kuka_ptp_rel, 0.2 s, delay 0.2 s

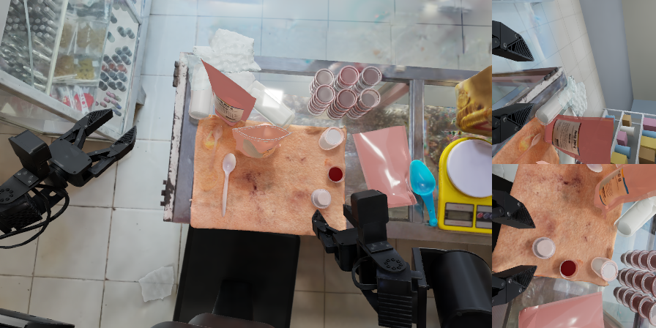R joints -85 -86 115 -158 -111 24 -62, 239 -174 97, 39 14 -91, 34 -94 0, 55. L joints 23 115 -48 -128 65 -48 22, 359 310 127, 80 -38 -47, -43 -90 0, 62. Camera 228 15 773, 13 2 -99, 16 -99 0

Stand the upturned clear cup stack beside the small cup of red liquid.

R: PTP_REL {A1 0.03, A2 0.14, A3 0.05, A4 0.17, A5 0.02, A6 -0.04, A7 0.03}
R: GRIP(55.7)
L: GRIP(62.2)
